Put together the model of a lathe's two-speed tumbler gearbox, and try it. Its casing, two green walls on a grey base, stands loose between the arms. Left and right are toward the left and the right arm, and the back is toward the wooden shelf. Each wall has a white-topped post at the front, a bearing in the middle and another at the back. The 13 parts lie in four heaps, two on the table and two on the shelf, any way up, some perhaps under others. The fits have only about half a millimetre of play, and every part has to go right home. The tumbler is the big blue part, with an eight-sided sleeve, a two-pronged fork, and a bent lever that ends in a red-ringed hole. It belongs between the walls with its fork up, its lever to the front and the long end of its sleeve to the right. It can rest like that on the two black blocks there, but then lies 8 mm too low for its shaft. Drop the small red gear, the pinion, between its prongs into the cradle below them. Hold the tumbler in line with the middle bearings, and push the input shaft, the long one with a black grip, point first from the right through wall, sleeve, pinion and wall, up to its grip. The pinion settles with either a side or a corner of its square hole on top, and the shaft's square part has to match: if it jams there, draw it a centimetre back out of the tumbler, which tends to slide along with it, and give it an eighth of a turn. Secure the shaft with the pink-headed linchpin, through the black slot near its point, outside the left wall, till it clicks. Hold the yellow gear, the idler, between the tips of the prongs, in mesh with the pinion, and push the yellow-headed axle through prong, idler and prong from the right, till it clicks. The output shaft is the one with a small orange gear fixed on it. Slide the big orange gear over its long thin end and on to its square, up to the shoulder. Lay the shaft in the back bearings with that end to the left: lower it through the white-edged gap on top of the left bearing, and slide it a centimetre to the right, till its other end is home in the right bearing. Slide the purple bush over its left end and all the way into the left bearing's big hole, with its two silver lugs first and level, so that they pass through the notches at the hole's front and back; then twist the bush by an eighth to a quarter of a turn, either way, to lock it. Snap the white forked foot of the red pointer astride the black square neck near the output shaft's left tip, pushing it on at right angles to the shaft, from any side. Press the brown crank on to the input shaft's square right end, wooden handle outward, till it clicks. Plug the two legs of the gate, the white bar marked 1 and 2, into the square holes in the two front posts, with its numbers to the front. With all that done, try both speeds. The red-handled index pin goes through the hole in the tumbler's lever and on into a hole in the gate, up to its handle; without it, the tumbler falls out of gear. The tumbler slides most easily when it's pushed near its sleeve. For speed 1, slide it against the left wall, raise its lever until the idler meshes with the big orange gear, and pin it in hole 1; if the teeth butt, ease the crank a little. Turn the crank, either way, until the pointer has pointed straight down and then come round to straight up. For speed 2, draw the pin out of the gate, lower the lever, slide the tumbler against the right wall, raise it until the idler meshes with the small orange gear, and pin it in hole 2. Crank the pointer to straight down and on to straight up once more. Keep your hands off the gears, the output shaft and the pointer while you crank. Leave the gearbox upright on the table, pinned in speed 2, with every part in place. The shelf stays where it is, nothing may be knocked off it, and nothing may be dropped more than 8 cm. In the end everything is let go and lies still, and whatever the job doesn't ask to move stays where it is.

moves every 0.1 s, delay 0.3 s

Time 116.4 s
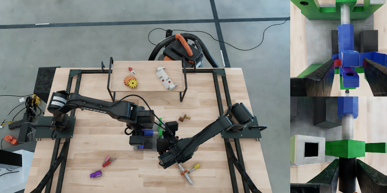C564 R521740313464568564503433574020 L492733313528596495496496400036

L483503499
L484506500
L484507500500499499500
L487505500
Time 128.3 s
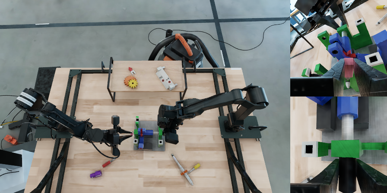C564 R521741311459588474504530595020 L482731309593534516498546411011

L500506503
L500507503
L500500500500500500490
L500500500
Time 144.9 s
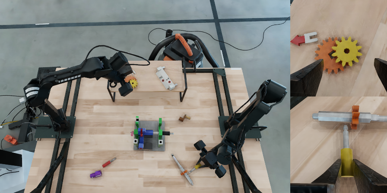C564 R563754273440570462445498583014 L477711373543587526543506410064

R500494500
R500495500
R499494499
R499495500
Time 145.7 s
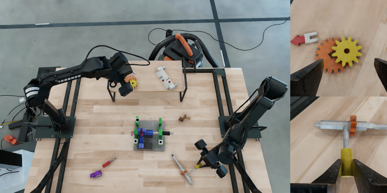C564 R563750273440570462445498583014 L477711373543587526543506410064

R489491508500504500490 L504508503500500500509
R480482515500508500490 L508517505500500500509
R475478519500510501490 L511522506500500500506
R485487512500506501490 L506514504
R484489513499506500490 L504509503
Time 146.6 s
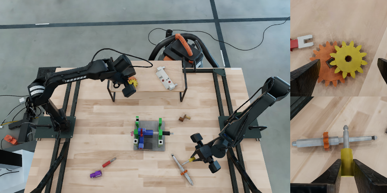C564 R553742281435570471457498590015 L480719375543586526544506410073

R478490517500507500490 L502504501
R472485522500509500490 L502505501
R483491513500506500490 L501503501
R483493514500505500490 L500502501500500500468
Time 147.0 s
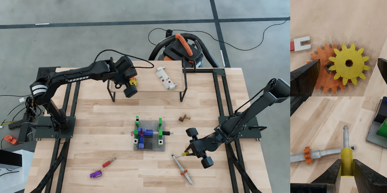C564 R545737287432569477466498594015 L481721375543586526544506410073

R478492518500507500490 L500501500500500500468
R471488523499509501490 L500502500500500500479
R483493513500506501490 L500501501500500500489
R483495513500506500490 L500501500500500500489
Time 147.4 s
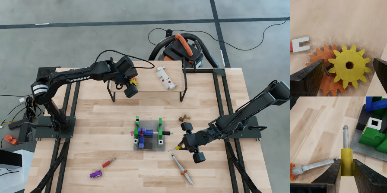C564 R535733295429569485477498597015 L482722376543586526544506410053

R477494518500508500490 L500501500500500500489
R470492524500510500490
R482496514500506500490
R482498514500507501490
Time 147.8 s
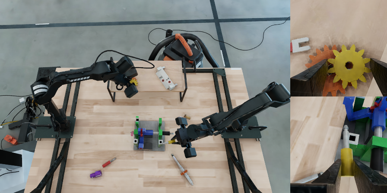C564 R527730302428569492486498599015 L482722376543586526544506410053

R478501517500509500490
R475498520500510501490
R481499515500507500490
R491500507500503500490 L500493500
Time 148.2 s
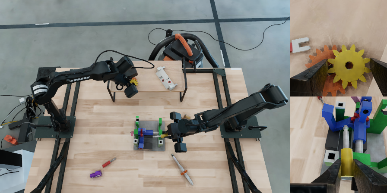C564 R519729307427569498495497600015 L482722376543586527544506410053

R497500502 L500487500
L500486500
L500488500
L500490500
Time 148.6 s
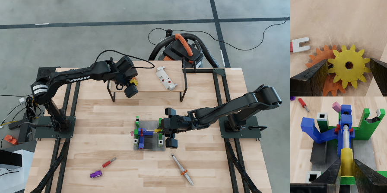C564 R513729312427568504503497600015 L482721376543587526544506410053

L501490500
L501492500
L500492500
L500493500
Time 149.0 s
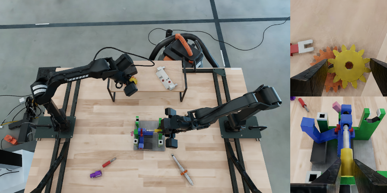C564 R513729312427568504503497600015 L482717376543587526544506410053

L500493500
L501493501
L501495501
L500496501
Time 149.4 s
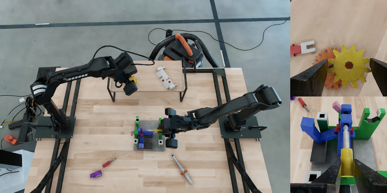C564 R513729312427568504503497600015 L482715376543587526544506410053

hold
hold
hold
hold
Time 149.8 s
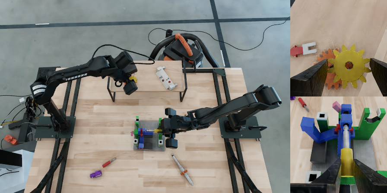C564 R513729312427568504503497600015 L482714376543586526544506410053

hold
L504501486503506497490
L506504471505511494490
L508506463505513493490
L507506464505511493490
L505503474504508495490
L506504472503508495490
L506504469503509494490
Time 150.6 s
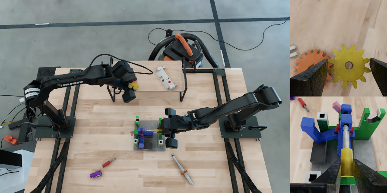C564 R513729312427568504503497600015 L484715363554580524530508405053

L506505470503508494490
L506504470503508494490
L506505467503508494490
L506504469503508495490
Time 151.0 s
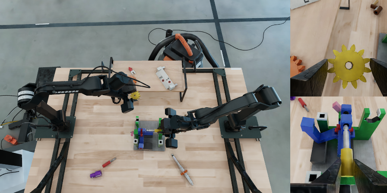C564 R513729312427568504503497600015 L487717351563575520519510402053

L503502484518521501490
L501501497534533507490
L500500500542540510490
L500500500543540510490
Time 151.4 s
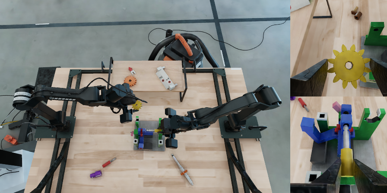C564 R513729312427568504503497600015 L489718341569570517508515402053

L500500500542539509490
L500501500542539510490
L500501500542540510490
L500500500542540510490
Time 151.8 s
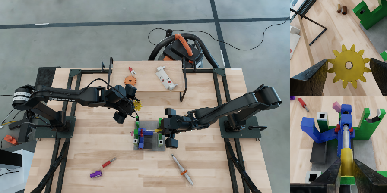C564 R513729312427568504503497600015 L489718341570569516456560434053

L500500500542540510490
L500501499543540510490
L500501500543540510490
L499500501542540510490
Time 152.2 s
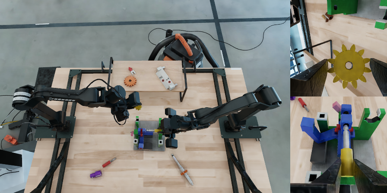C564 R513729312427568504503497600015 L489718341570570515429570508053

L500500500542540510490
L500500500543540509490
L503503485527528503490
L505505471511516496490
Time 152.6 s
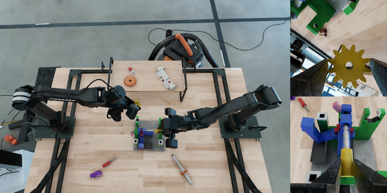C564 R513729312427568504503497600015 L489718341569571514453529583053

L507504465501509493490
L506504466502509493490
L506504469503508493490
L505504472502507494490
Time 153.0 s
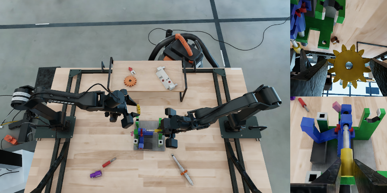C564 R513729312427568504503497600015 L490719333574567510480508598053

L504503481501505496490
L503503486501505497490
L503502487501504497490
L502502487500504497490
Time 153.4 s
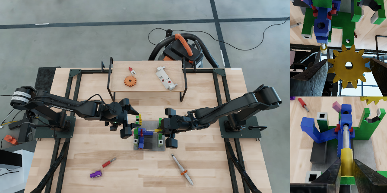C564 R513729312427568504503497600015 L493720321580559503492507599053

L502503489500503497490
L502502492500503498490
L501502494501502499490
L500501494501502498490
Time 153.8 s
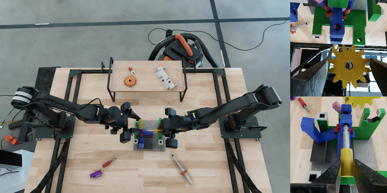C564 R513729312427568504503497600015 L494721317583556499497506600053

L501502494
L501501495500502499490
L501500495
L501500496500501499490
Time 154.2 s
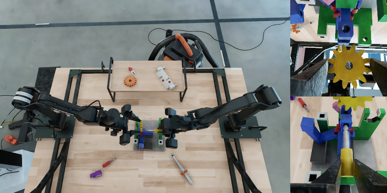C564 R513729312427568504503497600015 L494721314584554497500506600053

L500501498
hold
hold
hold
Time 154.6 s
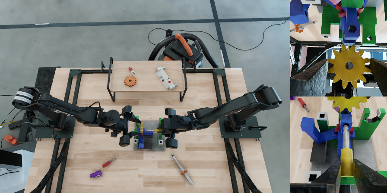C564 R513729312427568504503497600015 L495721312585553495502506600053

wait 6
L499500501500502500490
L498500502499503500490
L499502501
L499504499
L500505499
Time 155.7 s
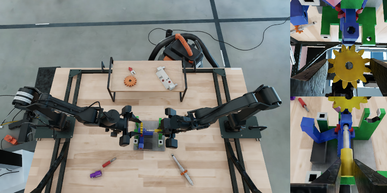C564 R513729312427568504503497600015 L494722313584553495503506600053

L500504500
L500504501
L500504500
L500506500
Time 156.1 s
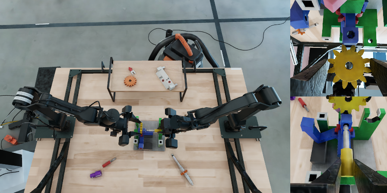C564 R513729312427568504503497600015 L494723313584553493505506600053

L500504500
L500504500
L500504500
L500505500
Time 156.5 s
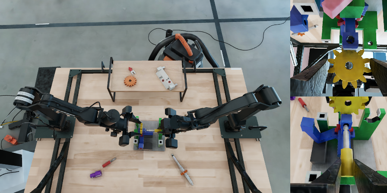C564 R513729312427568504503497600015 L494725313584553493505506600053

L500504500
L501504500
L501505500
L500505500
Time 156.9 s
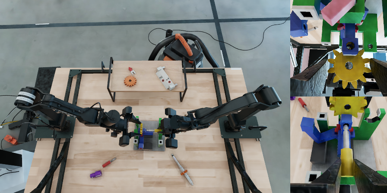C564 R513729312427568504503497600015 L494726313584553493505506600053

L500504500
L500504500
L500504500
L500505500
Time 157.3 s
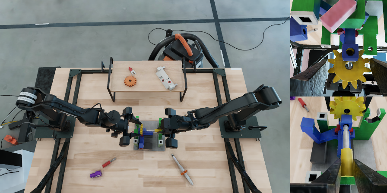C564 R513729312427568504503497600015 L494728313584553493505506600053

L500504500
L500504500
L500505500
L500506500
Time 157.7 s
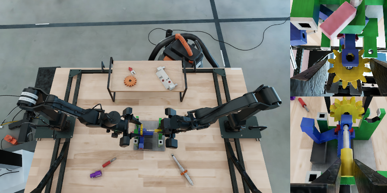C564 R513729312427568504503497600015 L494730313584553493505506600053

L500504500
hold
hold
hold
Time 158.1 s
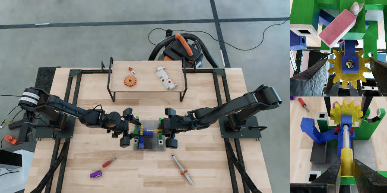C564 R513729312427568504503497600015 L494731313584553493505506600053

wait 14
R500501500498501499490
R500502500497502499490
R497502500
R496501500
R495500500
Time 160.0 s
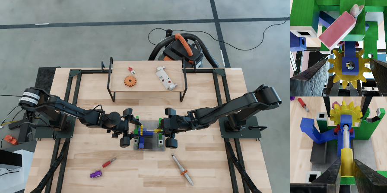C564 R513729313427569504504498600015 L494732313584553493505506600053

R496500501
R496500501
R495500501
R494498500
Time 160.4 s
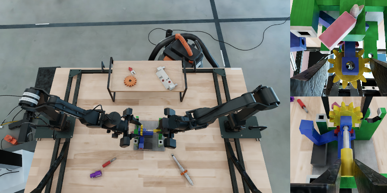C564 R512729312428569504505500600015 L494732313584553493505506600053

R496499500
R496499500
R495500501
R494498500
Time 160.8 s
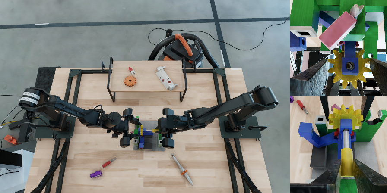C564 R510729312428569504505500600015 L494732313584553493505506600053

R496499501
R496499501
R495499501
R494500500
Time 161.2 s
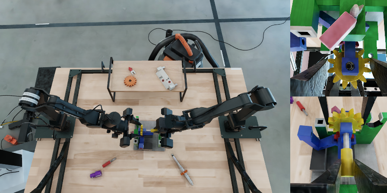C564 R508729313428569504505500600015 L494732313584553493505506600053

R496499500
R496499501
R495499501
R494499500
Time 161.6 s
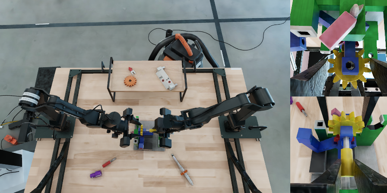C564 R507730313428569504505500600015 L494731313584553493505506600053

R496499500
R496499501
R495499501
R494499500
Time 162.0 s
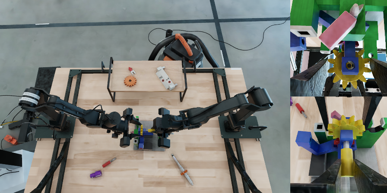C564 R505730313428569504505500600015 L494731313584553493505506600053

R495499501
R495499501
R495499501
R494498501
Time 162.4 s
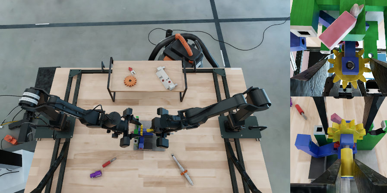C564 R504730313428569504505500600015 L494731313584553493505506600053

R496499501
R497499500
R500500500
hold
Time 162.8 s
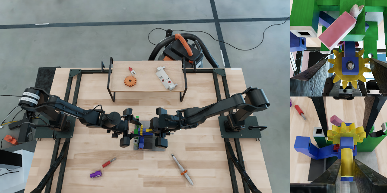C564 R502730313429570503505500600015 L494732313584553493505506600053

hold
hold
hold
R499499500500500500514 L500499500500500500514
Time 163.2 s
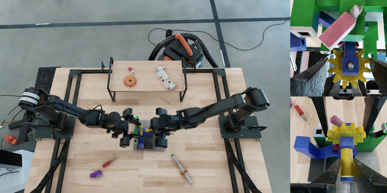C564 R502730313428570504505500600015 L494732313584553493505506600053

R499500500500500500513 L500500500500500500513
R499499500500500500511 L501499500500500499510
hold
R508492500 L489494501
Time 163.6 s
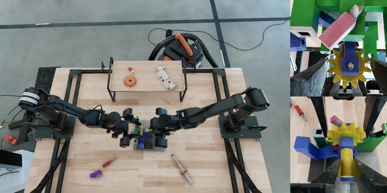C564 R502729313428569503505500600021 L494732313584553493505506600059

R516485500 L479489502
R524488492497504498500 L479489509499494502500
R528496483493509497500 L483489514498488503500
R528505477491512496500 L490492519497483504500
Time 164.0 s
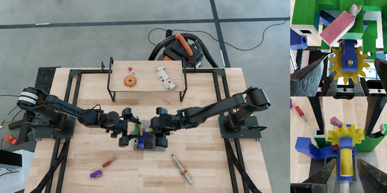C564 R504727313428569504505500600026 L492730313585553493505506600065

R525510475490513495500 L495494520497483504500
R517509481493510496500 L498496515498488502500
R518510480493509497500 L499496514498489502500
R521512477493510496500 L498496517497487502500
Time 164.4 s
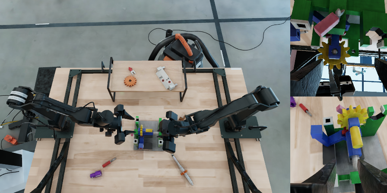C564 R514726306431573506517508598026 L486726319582557505488508599065

R520511477493510496500 L498496517497487502500
R520510478493510497500 L498497517498487502515
R522511476492510497500 L499495518498487502515
R522511476492510496500 L498496518498487503509
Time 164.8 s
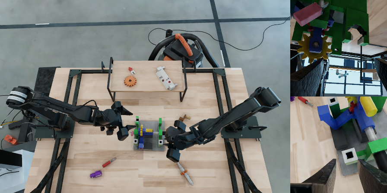C564 R522730297436576508532517593026 L485725325578560518471510595065

R521512476493510496500 L498496519497487503500
R522512475493510496500 L498496520497487503500
R521511476493509497500 L498496519498487502500
R521511476492510497500 L497496519498487502500
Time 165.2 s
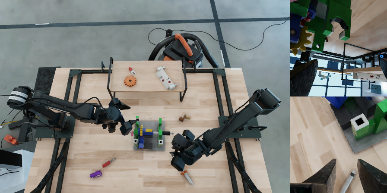C564 R531735287441580509547524585026 L484723333571564531452511587079

R523512475492511496500 L497496520498486503500
R521511477493510496500 L497496519498487503500
R520510477492511496500 L498495520498487502500
R522511475492511496500 L498495522497485502500
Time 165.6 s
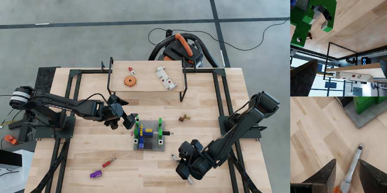C564 R539739277446584509559530575026 L483722341561568541436511576079

R518509479493510497500 L498496519497487502500
R519509479492510496500 L497496519497486503500
R520510476491512495500 L497495523497484504500
R516508482493509496500 L498496517499489502500
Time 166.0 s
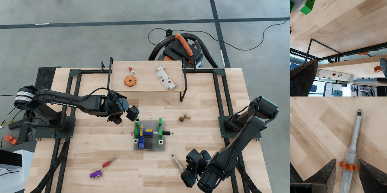C564 R547743269451587508570534563026 L482720349551570549424511564079

R506503494497504499500 L498497518498487502500
L497496521497484503500
L497494526496481504500
L496495525497481504500
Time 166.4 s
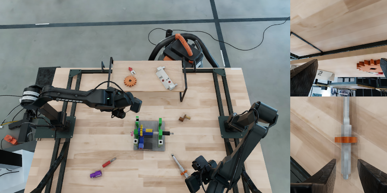C564 R553746261456590506579536550026 L481719356539574555413509548079

L499495515498489502500
L498497513499490502500
L498498513498489502500
L498497514498489502500
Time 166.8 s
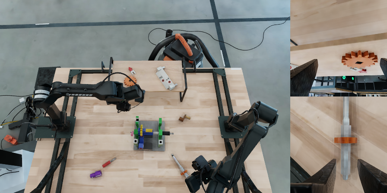C564 R553746262456589506579536550026 L479717365520578559404506526079

L499497508499492501500
L500499506499494501500
L499499506499494501500
L499499507499494501500
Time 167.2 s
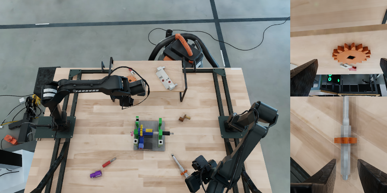C564 R553746262456589506579536550026 L478716370510580560401503512079

L500499506499495501500
L500499505499495500500
L500499505499495500500
L500499505499495501500
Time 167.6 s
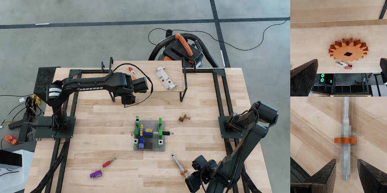C564 R553746262456589506579536550026 L478715373503580559400501503079

L500499503499497501500
hold
hold
hold
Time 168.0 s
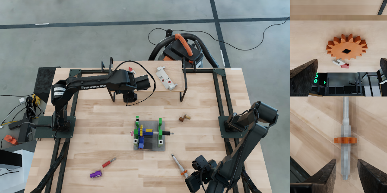C564 R553746262456589506579536550026 L477715375498581558400499497079

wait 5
R493514501 L501511509
R488526499501499500500 L501522517501500499500
R490522501 L500518515
R493515500 L499513510
R493514500 L499512509
